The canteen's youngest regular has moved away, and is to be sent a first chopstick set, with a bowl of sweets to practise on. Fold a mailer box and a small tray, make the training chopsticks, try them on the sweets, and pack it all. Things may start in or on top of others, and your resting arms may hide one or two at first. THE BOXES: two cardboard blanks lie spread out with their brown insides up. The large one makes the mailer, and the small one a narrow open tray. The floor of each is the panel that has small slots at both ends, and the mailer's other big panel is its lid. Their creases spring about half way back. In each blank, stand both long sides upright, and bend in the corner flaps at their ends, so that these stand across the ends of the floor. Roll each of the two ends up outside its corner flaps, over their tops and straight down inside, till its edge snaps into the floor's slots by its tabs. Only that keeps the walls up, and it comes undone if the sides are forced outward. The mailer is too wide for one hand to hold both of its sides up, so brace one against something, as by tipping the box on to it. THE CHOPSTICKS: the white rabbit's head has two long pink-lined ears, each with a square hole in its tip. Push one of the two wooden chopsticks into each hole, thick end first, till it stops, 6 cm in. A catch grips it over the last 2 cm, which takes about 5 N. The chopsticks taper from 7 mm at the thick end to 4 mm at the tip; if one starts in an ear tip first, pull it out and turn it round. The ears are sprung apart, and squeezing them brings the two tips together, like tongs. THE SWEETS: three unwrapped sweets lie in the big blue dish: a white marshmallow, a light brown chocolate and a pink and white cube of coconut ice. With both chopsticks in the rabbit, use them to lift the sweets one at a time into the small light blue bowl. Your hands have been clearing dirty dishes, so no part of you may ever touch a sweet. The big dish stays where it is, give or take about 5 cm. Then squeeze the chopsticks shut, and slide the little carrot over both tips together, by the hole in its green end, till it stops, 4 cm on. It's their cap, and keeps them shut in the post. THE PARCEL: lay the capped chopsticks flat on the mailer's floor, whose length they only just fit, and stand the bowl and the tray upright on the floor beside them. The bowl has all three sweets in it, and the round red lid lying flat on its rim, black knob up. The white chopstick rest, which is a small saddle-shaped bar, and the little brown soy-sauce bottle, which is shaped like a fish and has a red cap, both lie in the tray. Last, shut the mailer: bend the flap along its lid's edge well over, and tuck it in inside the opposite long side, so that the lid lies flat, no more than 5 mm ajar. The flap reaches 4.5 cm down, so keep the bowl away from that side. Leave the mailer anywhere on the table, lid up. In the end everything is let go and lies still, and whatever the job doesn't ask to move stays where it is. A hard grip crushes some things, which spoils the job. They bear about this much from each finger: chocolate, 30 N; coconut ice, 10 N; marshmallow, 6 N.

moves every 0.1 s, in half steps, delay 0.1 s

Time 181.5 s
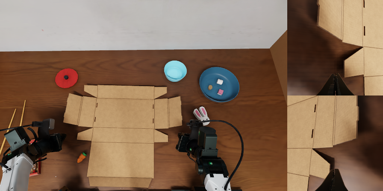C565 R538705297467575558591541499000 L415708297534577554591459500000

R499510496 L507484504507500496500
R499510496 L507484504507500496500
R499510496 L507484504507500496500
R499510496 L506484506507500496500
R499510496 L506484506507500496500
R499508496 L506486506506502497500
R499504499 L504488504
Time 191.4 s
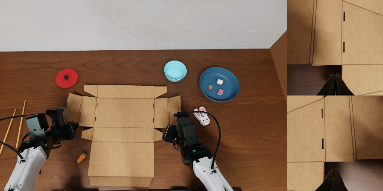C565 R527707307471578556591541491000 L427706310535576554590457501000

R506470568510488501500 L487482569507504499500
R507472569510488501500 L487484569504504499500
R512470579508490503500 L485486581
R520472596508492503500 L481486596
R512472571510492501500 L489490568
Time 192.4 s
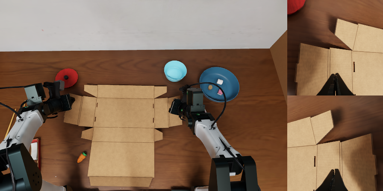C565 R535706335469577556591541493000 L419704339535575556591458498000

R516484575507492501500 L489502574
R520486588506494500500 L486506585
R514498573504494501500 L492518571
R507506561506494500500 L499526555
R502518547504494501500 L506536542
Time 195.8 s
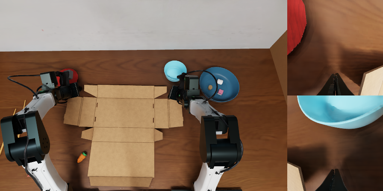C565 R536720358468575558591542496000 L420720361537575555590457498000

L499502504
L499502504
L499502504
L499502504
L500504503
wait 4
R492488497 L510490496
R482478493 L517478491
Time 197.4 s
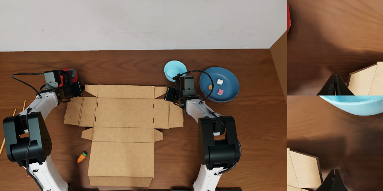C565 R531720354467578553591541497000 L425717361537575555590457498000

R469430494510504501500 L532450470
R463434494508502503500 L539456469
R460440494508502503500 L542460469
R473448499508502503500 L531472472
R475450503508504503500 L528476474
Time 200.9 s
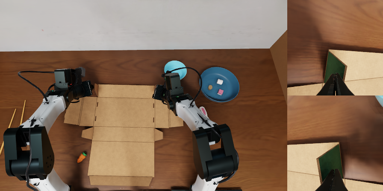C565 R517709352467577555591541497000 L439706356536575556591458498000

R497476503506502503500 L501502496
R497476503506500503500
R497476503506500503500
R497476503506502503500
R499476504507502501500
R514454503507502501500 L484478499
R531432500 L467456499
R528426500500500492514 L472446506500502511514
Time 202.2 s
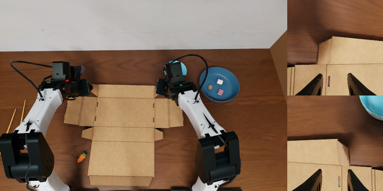C565 R520696350477586546596528494032 L437698350527586543595470501032

R506506503480494455523 L485494521486506551523
R509504506481496453516 L482506518483506551516
R510504510491498466508 L480512523490504538508
R513508513499500479500 L476514527497502525500
R516512507499500487500 L477516523499500516500
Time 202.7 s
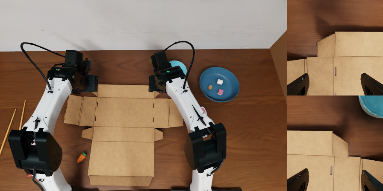C565 R518693350497594534600505497059 L439693350507594534600493497059

R513514504499500490500 L480518520499500510500
R511516503499500493500 L485518518499500507500
R510518501497500494500 L487518518499500507500
R508518500497500494500 L487518518499500507500
R507518501497500494500 L487518518499500507500
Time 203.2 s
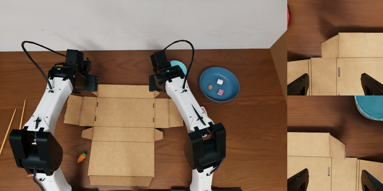C565 R519693350499594534600503496059 L438693350504594534600496497060

R507518501497500494500 L487518518497500506500
R507518501497500494500 L487518518
R507518501497500494500 L487518518
R507518501497500494500 L490518518
R507516501 L490518518
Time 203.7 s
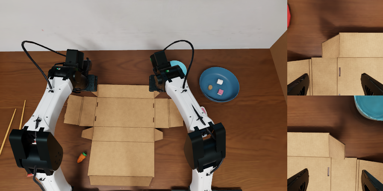C565 R519693350499594534600502496059 L438693350504594534600497497060

R506512500 L490518518
R503506500 L487518518
R503504500 L487518518
R503504500 L489518517
R501504499 L490518518
R501504499 L490518518
R501504499 L489518517
R501504499 L489518517
R501504499 L489518517
R501504499 L490518518
L490518518
R501504499 L489518517
R500520503 L487534524
R499536510 L486550528
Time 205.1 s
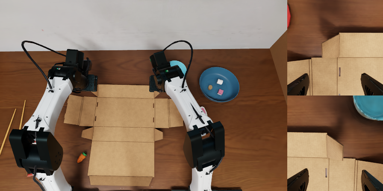C565 R520695351501594534600500497059 L438693350504594534600497497060

R500550508 L487564533
R503558506493500499500 L486572528497500506500
R504552504 L485576521494500506500
R504544504 L484576516492500506500
R503538503 L484572513492500506500
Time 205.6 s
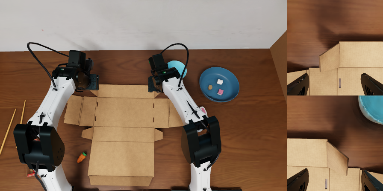C565 R519703354501594534600500497059 L438698355504593537600497497060

R504528499 L484560510492500506500
R504524499 L483554509493500507500
R506522500 L483554511494500506500
R506526500 L483556511494500506500
R506528500 L483562509492500506500
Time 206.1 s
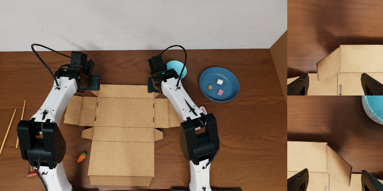C565 R518706355501594534600500498059 L439702357504593537600497497060

R507528499 L483562509492500506500
R507524499 L483558509492500506500
R508518497 L483550506492500506500
R508514497 L483544506494500506500
R508510497 L483540506494500506500
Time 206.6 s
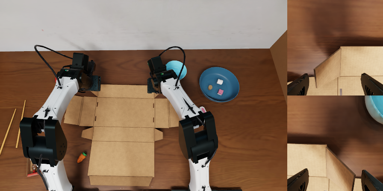C565 R518709356501594534600500498059 L439705357504593536600497497060

R508510497 L484540504494500506500
R507510496 L483540503494500506500
R507510496 L483540503494500506500
R507510496 L483538503494500506500
R507510496 L483538503494500506500
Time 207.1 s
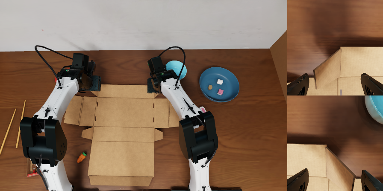C565 R518709356501594534600500498059 L439706357504593536600497497060

R507510496 L483536506494500506500
R507508496 L483536506494500506500
R504506499 L483536506494500506500
L483536506494500506500
L483536506494500506500
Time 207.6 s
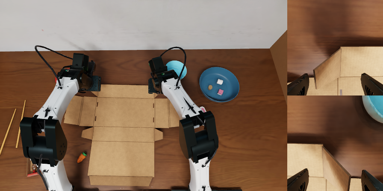C565 R519710355501594533600500497059 L439706357504593535600497497060

L486530506496500504500
L487514507
L492500506
L494496506
L496496507
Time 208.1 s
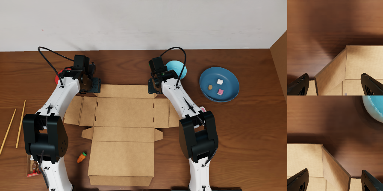C565 R519710355501594533600500497059 L437711357502595532600499497060

L496496507
L496496507
L496496507
L496496507
L496496507
L497496506
L497496506
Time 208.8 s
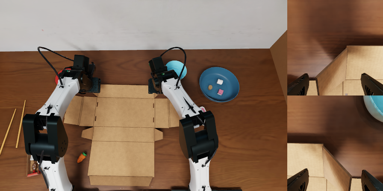C565 R519711355501595533600500497059 L437711357502595533600499497060

L500496506
L500498506
R496500499500500500488 L504496504501500501488
R492500500501500499488 L507496504501500501488
R489498500501500499482 L510496504500500500482
R486500500500500500488 L516496504501500499488
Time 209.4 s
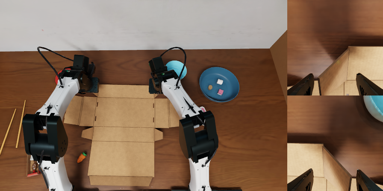C565 R519711355501595532600500497045 L436711357501594533600500497045

R487498501501500499482 L518496504501500499482
R483494503503500500488 L520496503501500499487
R480490503503500500482 L523496503501500499482
R477490503503500500487 L527496501501500499488
R473488504503500500482 L530496501501500499482
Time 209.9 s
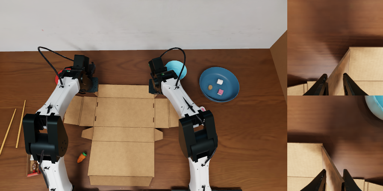C565 R519712355501595532600500497016 L436711357501594533600500497015

R473488504503502500487 L530496501500500497487
R493492504503504494500 L511500500
R497494506
R500494506
R500494506
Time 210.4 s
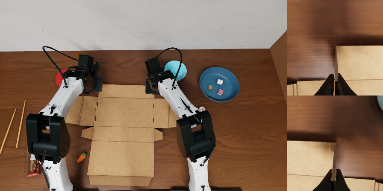C565 R515711355499595532600502498003 L441710358503594534600499495003

R500494506
R499494504
R499494504
R501494504
R503494506
R503494506
R503494506
R503494506
R501492504
R503494506
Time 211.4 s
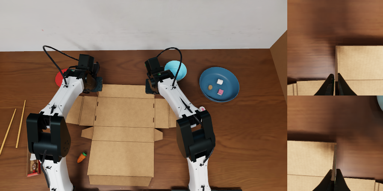C565 R515711355499595532600502498003 L441710358502594533600499496003

R503494506
R501494504
R503494503
R503494503
R503494503
R503494503
R503494503
R503494503
R503494503
R503494503
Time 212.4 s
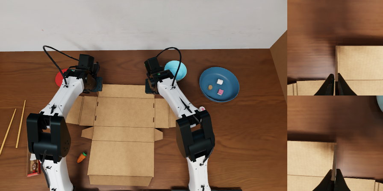C565 R515711355500595532600501498003 L441710358502594533600499496003

R503494503
R503494503
R503494503
R503496503
R503492494517500500497 L500496489514498500497
R501490487530498498497 L499494479530498498497
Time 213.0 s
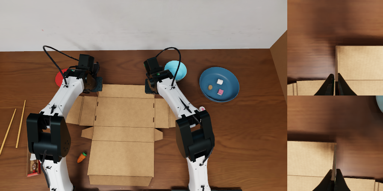C565 R515711356501594534600500497003 L441710358502594534600499496003

R504490467535498498497 L498494459537498500497
R506490455535498498497 L501496448534498500497
R507492450534498500497 L501498445534498500497
R507494448534496500497 L501498442534498500497
R507496448534496500497 L501500439534498500497
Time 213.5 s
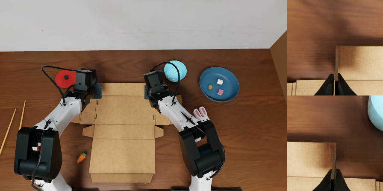C565 R514709354501579561600500498003 L441708355501579562600499498003

R508496449533494498497 L501502439534498500497
R508498449533494498497 L503504441534496500497
R508500449534494500497 L503504441533498501497
R508504449534494500497 L504506442533498501497
R508506452534496500497 L503506443533498501497
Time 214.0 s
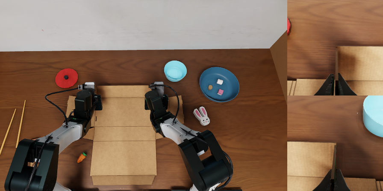C565 R514709348499557582600501501003 L441708347499557582600500501003

R508504455533496498497 L501508448531498500497
R508508460527496498497 L503510455527498501497
R510520465517498497497 L504520459518500501497
R508528472506498497497 L503526466506502503497
R507526473506498500497 L503522469506502503497
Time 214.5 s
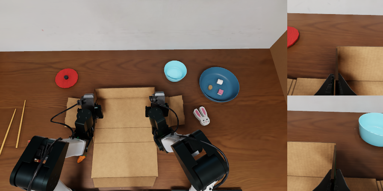C565 R514707342497535594600500503003 L441707341497534594600499503003

R507522476511496500497 L504516470510502504497
R507524473513496499497 L506518469513502504497
R508524472513496499497 L504520467511502503497
R508522475506498497497 L506520472506502503497
R507522479 L504518476
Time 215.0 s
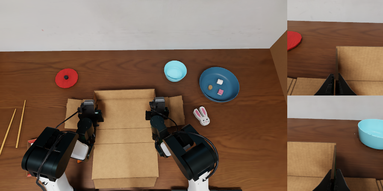C565 R514708340496523597600500504003 L441708338496522597600499504003

R506514483 L503512483
R506512483 L504508484
R507512484 L503508486
R506512486 L503506486
R506512486 L503506486
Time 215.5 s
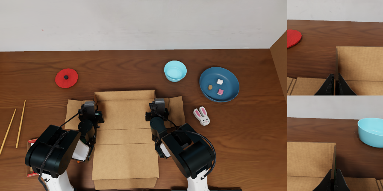C565 R514709340497522597600500504003 L441709337496522597600499505003

R506512486 L503506486
R506512486 L503506486
R506512486 L503506486
R506510486 L503506486
R506508489 L501504490
R504506490 L501502496
R503506492
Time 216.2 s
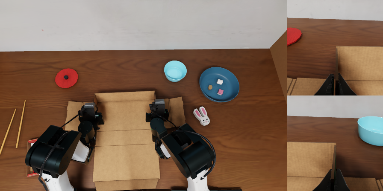C565 R514710339496523597600500504003 L441710335496523597600498504003

R503506492
R506506491
R504506493
R503506492
R503506492
R504506493
R504506493
R503504492
R503504492
R504504493
R504504493
R504504493
R508504491500498500517
R511504491500498500517
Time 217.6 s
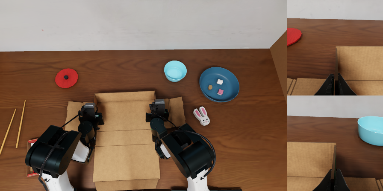C565 R515710339497523597600500504005 L441710335496523597600499504003

R514506494497496500532
R508510494496494499521
R506484477496492499510
R500460460497490500500
R496432456501490501500
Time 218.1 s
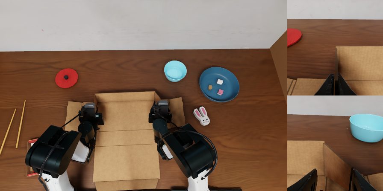C565 R519710337500525597600498500039 L441710335497523597600501503003

R490412462506490506500
R480436475493474490506
R472456489483460475506
R459466504474444463500
R448460521474434460500
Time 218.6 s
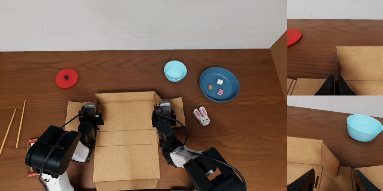C565 R522703330498537593599487508045 L441710335497523597600501503003

R435448531479428462500
R429448531479424462500
R429454529476422459500
R434452530476422459500
R436460530474422460505
